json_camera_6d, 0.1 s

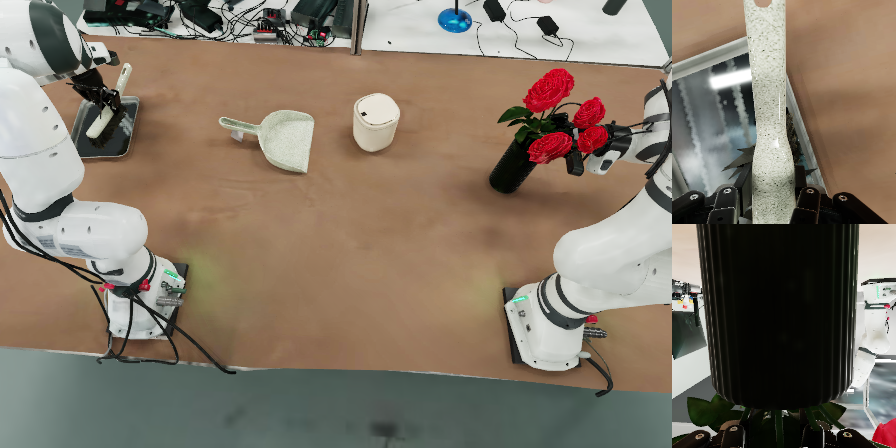R 533 -250 1019, -99 -15 5, -16 88 -45, 37. L -720 -365 1210, -2 42 91, 96 25 -10, 35. Camera 1030, 1 -45 -89
{"right": {"position": [0.533, -0.250, 1.019], "rotation": [-0.024, 0.449, 0.893, -0.159, 0.880, -0.447], "gripper": 0.037}, "left": {"position": [-0.720, -0.365, 1.210], "rotation": [0.265, -0.874, 0.408, 0.964, 0.247, -0.097], "gripper": 0.035}}

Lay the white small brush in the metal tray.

{"right": {"position": [0.533, -0.250, 1.019], "rotation": [-0.024, 0.449, 0.893, -0.160, 0.880, -0.447], "gripper": 0.000}, "left": {"position": [-0.749, -0.380, 1.218], "rotation": [0.113, -0.893, 0.436, 0.993, 0.108, -0.036], "gripper": 0.000}}
